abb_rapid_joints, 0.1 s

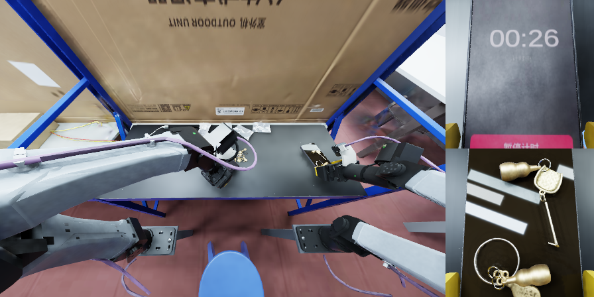R joints -34 69 28 -24 -27 -44, 244 -385 52, 57 17 -81, 28 -96 0, 75. L joints -48 92 60 -46 -1 -2, 216 72 74, 16 -15 -97, -72 -70 -1, 77. Camera 34 52 528, 54 -1 -84, -1 -100 1
T_ROB_R: MoveAbsJ [-34.4,69.0,28.4,-24.3,-27.1,-44.1], vmax, fine, tool0;
T_ROB_R: g_MoveTo 75.4;
T_ROB_L: MoveAbsJ [-48.4,91.6,60.5,-45.7,-1.1,-2.5], vmax, fine, tool0;
T_ROB_L: g_MoveTo 77.0;

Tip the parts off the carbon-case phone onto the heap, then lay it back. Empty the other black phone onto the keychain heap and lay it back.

T_ROB_R: MoveAbsJ [-28.0,63.9,25.0,-25.2,-25.9,-40.5], vmax, fine, tool0;
T_ROB_R: g_MoveTo 59.8;
T_ROB_L: MoveAbsJ [-46.0,86.0,54.9,-42.8,-2.0,-4.5], vmax, fine, tool0;
T_ROB_L: g_MoveTo 59.7;
